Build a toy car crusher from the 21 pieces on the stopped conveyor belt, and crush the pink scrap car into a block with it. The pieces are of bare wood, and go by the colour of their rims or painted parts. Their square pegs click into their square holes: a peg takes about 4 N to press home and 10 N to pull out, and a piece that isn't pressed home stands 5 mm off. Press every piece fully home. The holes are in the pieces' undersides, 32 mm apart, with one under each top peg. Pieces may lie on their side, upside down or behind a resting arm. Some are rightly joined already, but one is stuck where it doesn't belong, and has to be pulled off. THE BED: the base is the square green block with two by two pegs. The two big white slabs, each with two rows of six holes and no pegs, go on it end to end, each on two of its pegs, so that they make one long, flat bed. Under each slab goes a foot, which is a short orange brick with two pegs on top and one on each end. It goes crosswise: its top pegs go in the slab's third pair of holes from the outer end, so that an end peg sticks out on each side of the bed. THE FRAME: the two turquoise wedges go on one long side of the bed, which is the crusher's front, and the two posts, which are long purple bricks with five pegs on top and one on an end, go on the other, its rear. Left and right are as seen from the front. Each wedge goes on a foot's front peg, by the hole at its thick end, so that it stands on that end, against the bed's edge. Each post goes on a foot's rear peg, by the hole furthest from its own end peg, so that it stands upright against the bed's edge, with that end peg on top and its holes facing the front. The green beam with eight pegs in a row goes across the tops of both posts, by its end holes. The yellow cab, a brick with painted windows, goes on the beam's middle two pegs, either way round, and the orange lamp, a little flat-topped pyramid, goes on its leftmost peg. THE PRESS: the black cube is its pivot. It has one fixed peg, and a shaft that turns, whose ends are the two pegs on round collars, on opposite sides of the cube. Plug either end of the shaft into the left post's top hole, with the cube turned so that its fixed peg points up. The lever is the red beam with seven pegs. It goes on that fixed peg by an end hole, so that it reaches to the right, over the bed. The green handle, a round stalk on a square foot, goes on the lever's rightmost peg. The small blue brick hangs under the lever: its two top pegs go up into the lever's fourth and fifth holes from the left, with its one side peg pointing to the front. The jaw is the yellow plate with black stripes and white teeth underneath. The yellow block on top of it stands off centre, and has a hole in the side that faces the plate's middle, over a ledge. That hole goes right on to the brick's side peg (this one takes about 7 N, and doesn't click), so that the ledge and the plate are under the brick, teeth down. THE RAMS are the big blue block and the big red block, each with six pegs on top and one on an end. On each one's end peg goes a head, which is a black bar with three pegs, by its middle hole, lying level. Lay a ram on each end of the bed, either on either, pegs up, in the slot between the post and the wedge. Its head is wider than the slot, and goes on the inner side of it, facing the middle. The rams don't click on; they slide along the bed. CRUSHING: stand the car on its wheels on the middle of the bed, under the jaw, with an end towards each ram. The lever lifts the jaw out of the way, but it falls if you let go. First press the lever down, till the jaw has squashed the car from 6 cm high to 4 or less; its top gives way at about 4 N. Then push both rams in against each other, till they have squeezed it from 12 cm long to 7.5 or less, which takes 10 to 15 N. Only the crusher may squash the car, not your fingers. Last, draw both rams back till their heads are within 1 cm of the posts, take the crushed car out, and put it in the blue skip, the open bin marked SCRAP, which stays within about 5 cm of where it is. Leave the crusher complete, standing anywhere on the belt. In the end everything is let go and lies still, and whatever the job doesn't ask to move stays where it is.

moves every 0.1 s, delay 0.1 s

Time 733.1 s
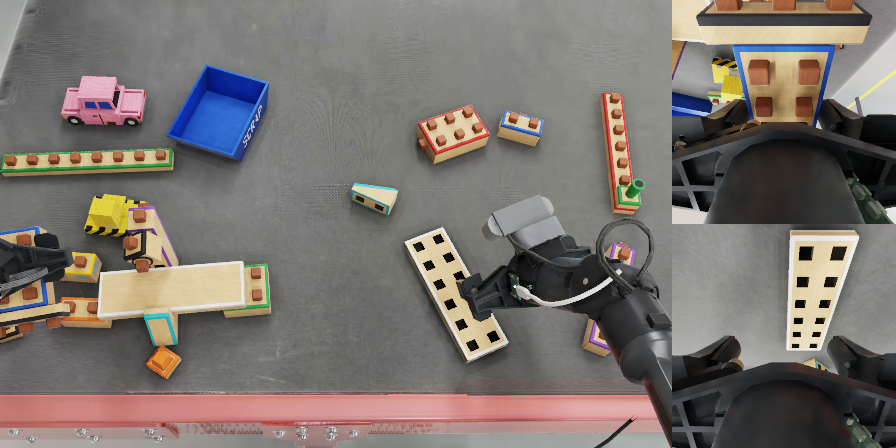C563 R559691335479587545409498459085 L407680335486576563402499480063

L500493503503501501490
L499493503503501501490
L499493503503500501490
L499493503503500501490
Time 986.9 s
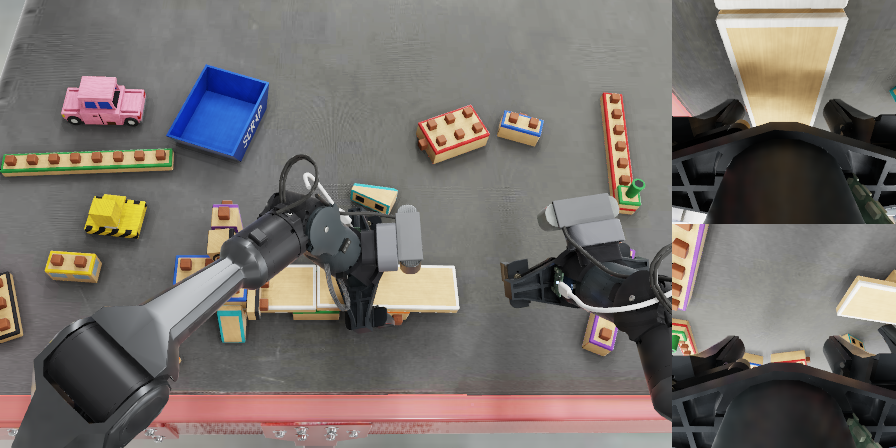C563 R571680333488582556402498481077 L524704333548588503499497600077

L498508497496500501500
L498508497496500501500
L498509497496500501500
L498509497496500501500
L498509498496500501500
L498509498496499501500
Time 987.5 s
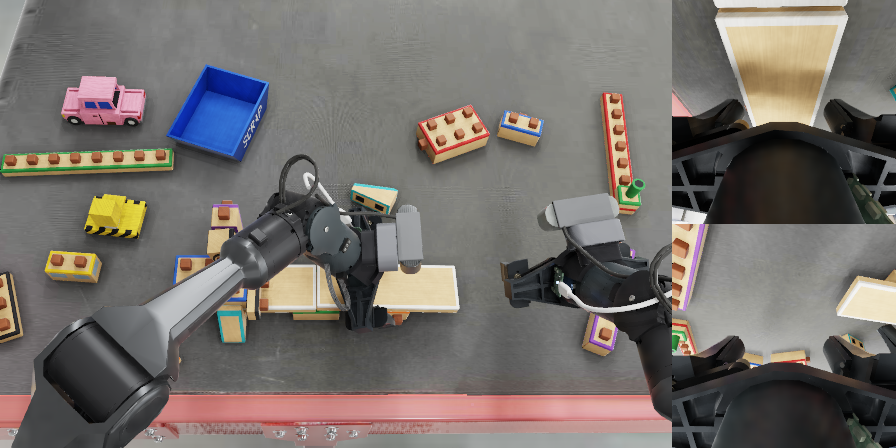C563 R571680333488582556402498481077 L524704333548588503500497600078

L497509498496499502500
L497509498496499502500
L497509497496500501500
L497509497496500501500
L497509498496500502500
L496500498498500501500
L494492499499500500500
L489478499
L484467499500500500500
L484466502499493502500
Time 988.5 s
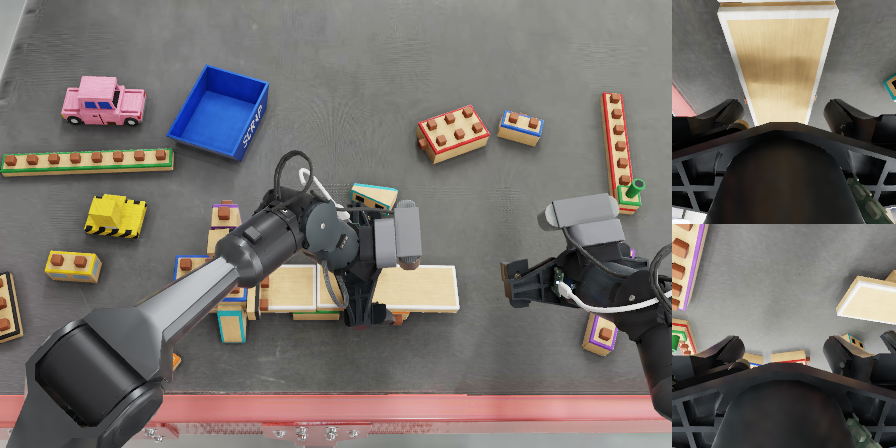C563 R571680333488582556402498481077 L523699334549587505500495600078

L486469506498485503500
L486481506495479504500
L485491504494478505500
L483500500493478507460
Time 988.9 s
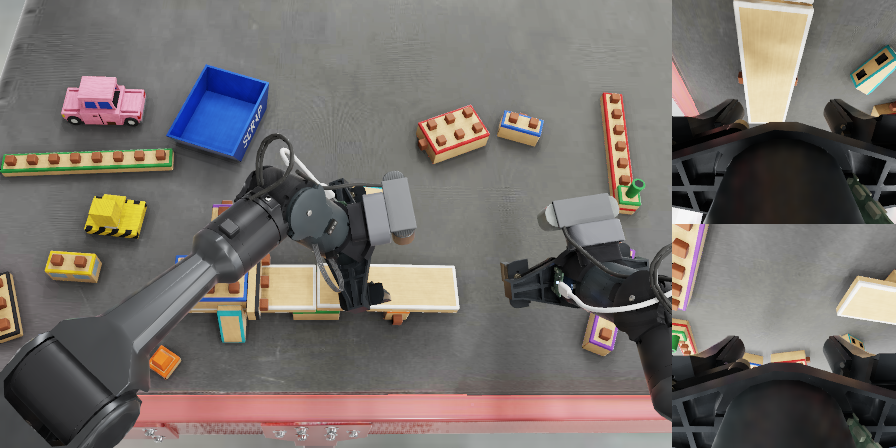C563 R571680333488582556402498481077 L519688337547587513484493599078

L482504499493478507460
L480509498493479508460
L480513497493481508460
L482514496494485508469
